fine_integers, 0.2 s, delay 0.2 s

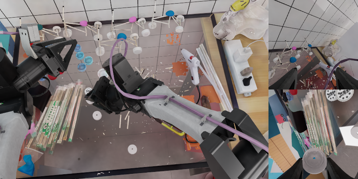R 329 132 126, 16 72 -67, -41 -57 -71, 29. L 427 170 289, 70 -70 -12, -53 -63 57, 49. Camera 56 28 853, 38 -3 -93, -8 -100 0
32881,13219,12551,-22389,5657,370,2876,42711,16992,28861,18637,-1606,12624,4893

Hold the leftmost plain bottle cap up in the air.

34310,10830,19153,-19502,5661,1302,2238,39713,12668,29753,16402,-3666,12285,4792
